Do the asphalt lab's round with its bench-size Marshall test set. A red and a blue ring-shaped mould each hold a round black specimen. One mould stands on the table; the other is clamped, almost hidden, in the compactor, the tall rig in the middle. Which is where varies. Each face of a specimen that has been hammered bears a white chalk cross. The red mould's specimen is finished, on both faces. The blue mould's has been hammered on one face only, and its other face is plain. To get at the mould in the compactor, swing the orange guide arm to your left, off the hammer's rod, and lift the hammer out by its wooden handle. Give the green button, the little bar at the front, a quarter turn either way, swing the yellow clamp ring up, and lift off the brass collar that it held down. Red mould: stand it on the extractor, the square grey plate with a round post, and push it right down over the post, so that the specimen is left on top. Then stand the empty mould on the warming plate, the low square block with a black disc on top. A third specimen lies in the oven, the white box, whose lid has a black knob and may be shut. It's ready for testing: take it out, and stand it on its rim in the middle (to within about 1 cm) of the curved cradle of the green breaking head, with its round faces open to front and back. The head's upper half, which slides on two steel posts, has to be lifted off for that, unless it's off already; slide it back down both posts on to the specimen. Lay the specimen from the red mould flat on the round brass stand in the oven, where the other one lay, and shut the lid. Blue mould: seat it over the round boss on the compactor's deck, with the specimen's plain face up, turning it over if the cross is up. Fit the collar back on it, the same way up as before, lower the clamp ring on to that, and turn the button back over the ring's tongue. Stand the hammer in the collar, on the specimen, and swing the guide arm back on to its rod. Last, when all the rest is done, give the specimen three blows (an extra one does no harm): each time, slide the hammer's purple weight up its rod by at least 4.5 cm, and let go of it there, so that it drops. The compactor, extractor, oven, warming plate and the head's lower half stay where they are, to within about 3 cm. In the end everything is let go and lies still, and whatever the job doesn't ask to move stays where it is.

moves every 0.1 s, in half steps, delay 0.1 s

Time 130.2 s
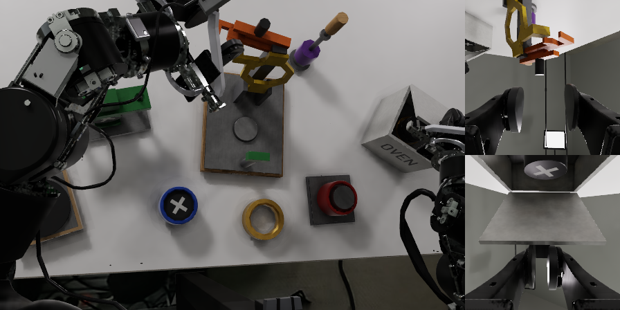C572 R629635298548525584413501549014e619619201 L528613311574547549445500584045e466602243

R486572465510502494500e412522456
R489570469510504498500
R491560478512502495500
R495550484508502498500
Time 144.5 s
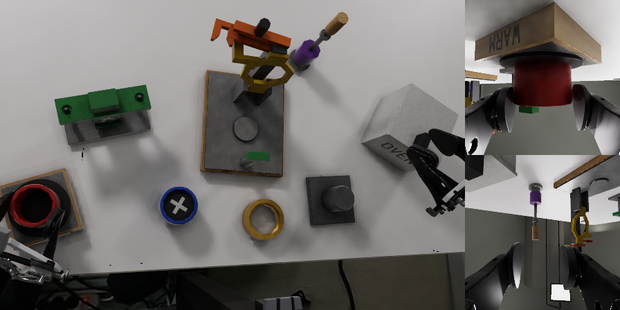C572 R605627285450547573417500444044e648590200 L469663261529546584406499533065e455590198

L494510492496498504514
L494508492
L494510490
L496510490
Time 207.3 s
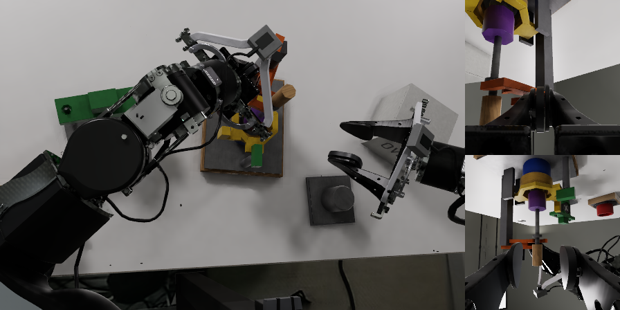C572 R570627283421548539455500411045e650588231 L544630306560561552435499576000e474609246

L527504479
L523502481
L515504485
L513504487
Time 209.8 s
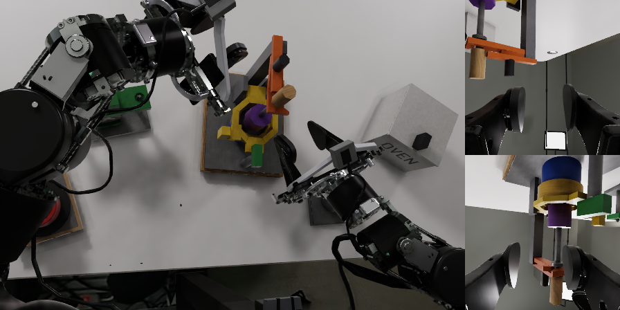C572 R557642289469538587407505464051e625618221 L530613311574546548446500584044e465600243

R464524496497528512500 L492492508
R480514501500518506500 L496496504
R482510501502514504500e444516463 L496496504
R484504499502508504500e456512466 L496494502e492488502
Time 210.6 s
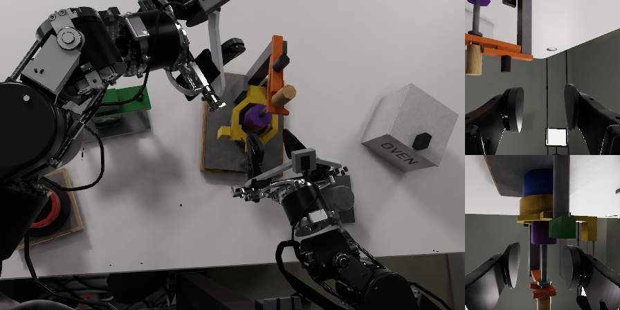C572 R552646289482537591402501480051e608626211 L529612311575545549446499584045e464599244

R496498500
R496498500
R496498500
R496498500
R496498500
R496498500
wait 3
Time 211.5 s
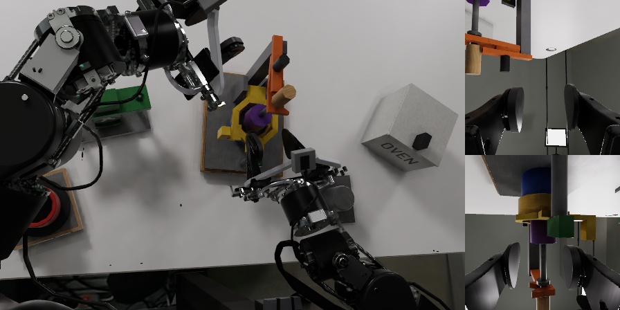C572 R551646289482537591402500480051e607626212 L528612312574546549446499584045e463598244

hold
R493510520
R488520539500498500500
R490518546
R494510544e468508508
R494506532e468506498
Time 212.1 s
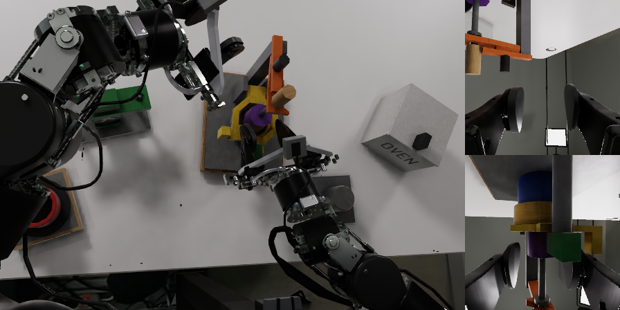C572 R549650296480537591402501478051e604627215 L528612312574546549446499584045e463598244

R497504520
R498504508500500502471
R498500504500500502471
R500498504500500500482
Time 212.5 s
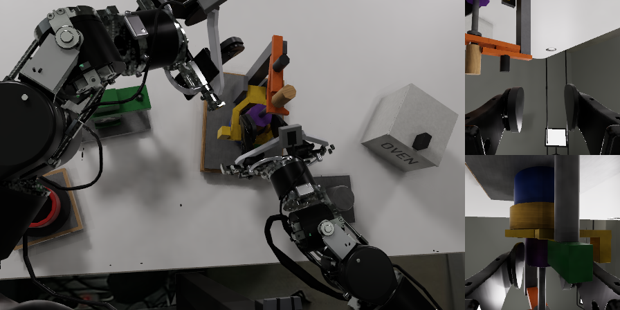C572 R549651298481537591402501479039e601628215 L528612312574546549446499584045e463598244

R500498502500500500484
R500498502500500500484
R500498502500500500484
R500468500
R500436500500500498490
R500422504
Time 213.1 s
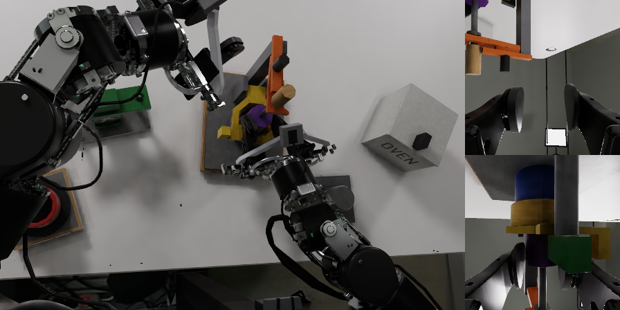C572 R549647297481540590402501479039e601628216 L528612312574546549446499584045e463598244

R498428506506500502490
R498448506506500502490e490502504
R498462506506500502490e490502500
R500478504
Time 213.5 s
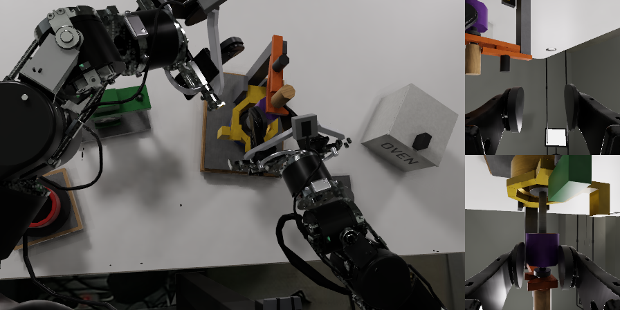C572 R549638297481539590402501479039e601628217 L528612312574546549446499584045e463598244

R500484504
R500488504504500502514
R500488504504500502514
R500488504504500502511
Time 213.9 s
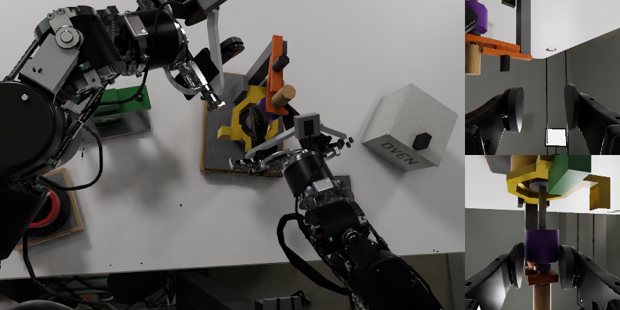C572 R549637298481538590402501479050e600628217 L528612312574546549446499584045e463598244

R500494502
R500494502
R500496502
R500496502
R502532500
R506568500498502500500
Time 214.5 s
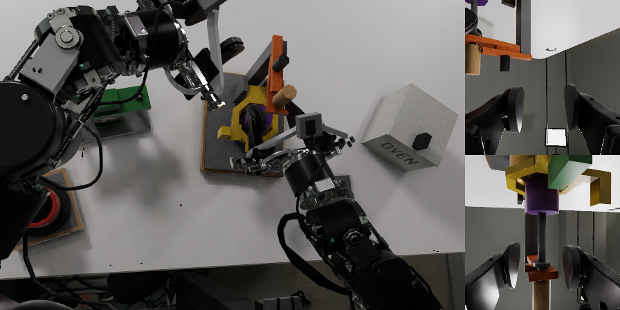C572 R548636299480534592402500479051e600628216 L528612312574546549446499584045e463598244

R504584494492502498500
R500566494
R500540498
R500528498
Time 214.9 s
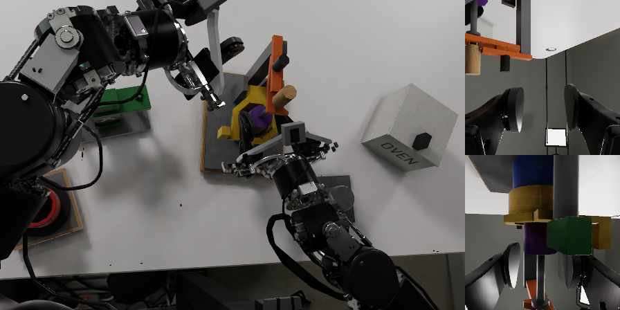C572 R549650298481538591402501479051e600628214 L528612312574546549446499584045e463598244

R500512500500500502471
R500506500500500502471
R502502500500500502482
R500502500500500500484
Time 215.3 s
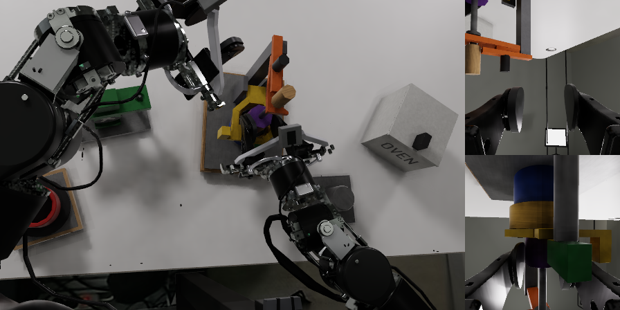C572 R549651298481537591402501480039e600628214 L528612312574546549446499584045e463598244

R500502500500500500484
R500502500500500500484
R502468500
R504434502502500498490
R498424502
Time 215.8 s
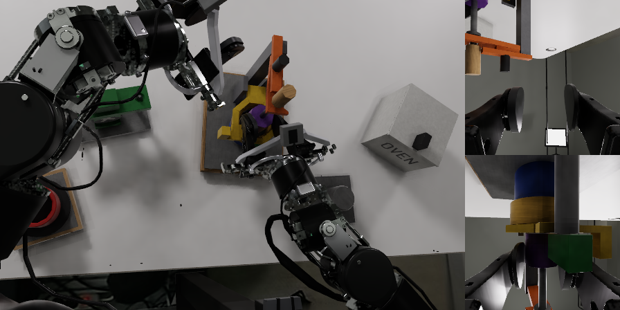C572 R549646298482538590402501480039e600628215 L528612312574546549446499584045e463598244

R492434500504496502490
R494454500
R498466502502498502490
R498480502
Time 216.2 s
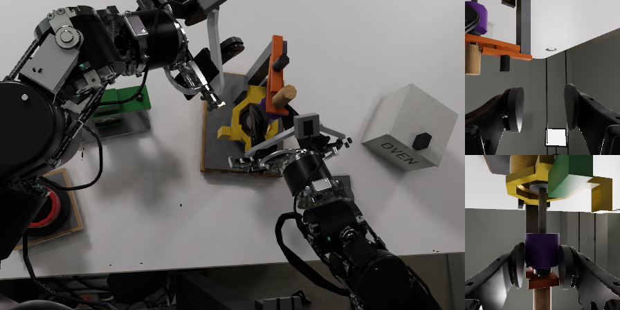C572 R549638298482538591402500480039e600628217 L528612312574546549446499584045e463598244

R498488502
R498492502502500500514
R498490502504500500514
R498492502504498500511
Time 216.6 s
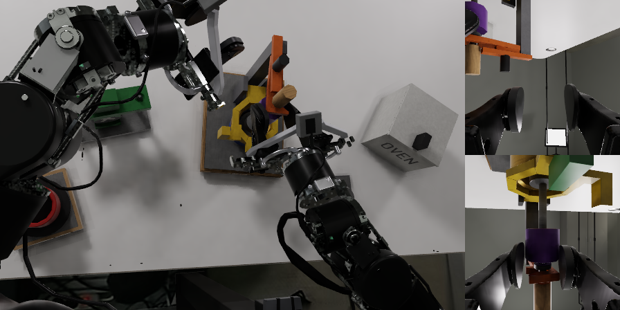C572 R549637298482538591402501480050e600628217 L528612312574546549446499584045e463598244

R498496500
hold
R498496500
hold
R500534498500500500500
R504570496498502500500
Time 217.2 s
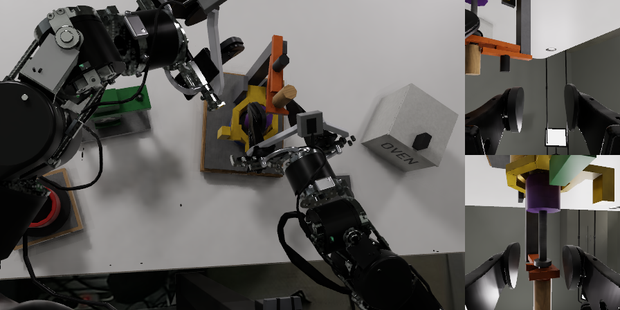C572 R548636299481534592402500479051e600628217 L528612312574546549446499584045e463598244

R502584492494500498500
R500568492
R498542496
R500530496
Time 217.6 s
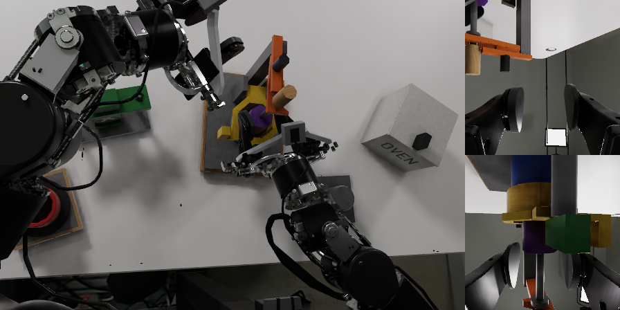C572 R548649298481537591402501479051e600628215 L528612312574546549446499584045e463598244

R502516498498500502471
R502508498498500502471
R502502500500500500482
R500502500500500500484
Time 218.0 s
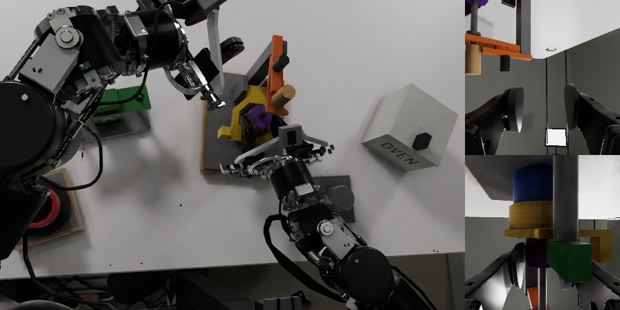C572 R549651298481537591402500480039e600628214 L528612312574546549446499584045e463598244

R500502500500498500484
R500502500500498500484
R502468500500500498490
R502434500
R498424502502498500490
R492436500
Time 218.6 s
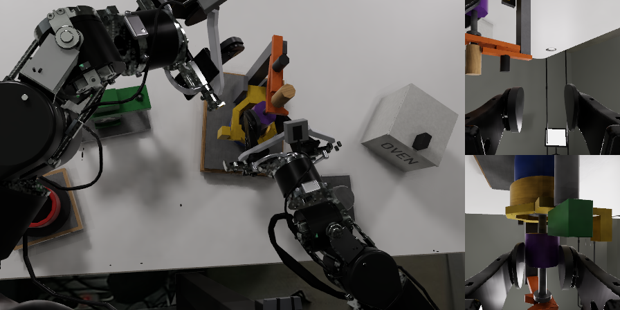C572 R549642298482538591402501480039e600628215 L528612312574546549446499584045e463598244

R494456500e494500506
R496470500
R498482500
R498490500
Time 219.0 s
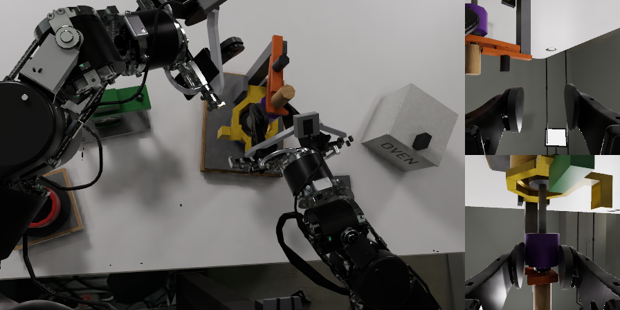C572 R549637298481538591402502479039e599628217 L528612312574546549446499584045e463598244

R498492500
R498492500
R498492500
R498492500
R498492500
R498494500
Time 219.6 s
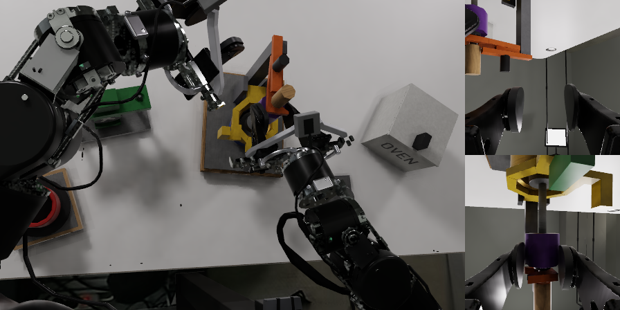C572 R549637298481538590402502479039e599628217 L528612312574546549446499584045e463598244

R498492500
R498494500
R498492500
R498494500
R498492500
R498494500502500502514
R498492500502500502514
R498494500502500502511
